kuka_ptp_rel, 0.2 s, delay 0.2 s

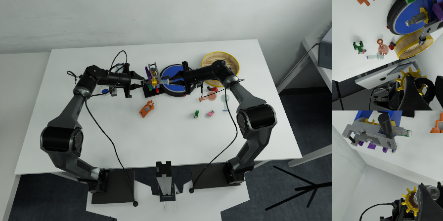R joints 10 100 -76 64 58 58, 372 -53 214, 20 82 -53, -93 -2 -38, 14. L joints -8 92 -75 -53 58 -68, 362 86 233, 27 -74 -62, 92 2 39, 26. Camera -144 -4 924, 46 -1 -89, -6 -100 -1

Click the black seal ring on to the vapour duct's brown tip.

R: GRIP(0.0)
L: PTP_REL {A1 -0.03, A2 0.07, A3 -0.11, A4 0.03, A5 0.01, A6 -0.09}
L: GRIP(13.8)
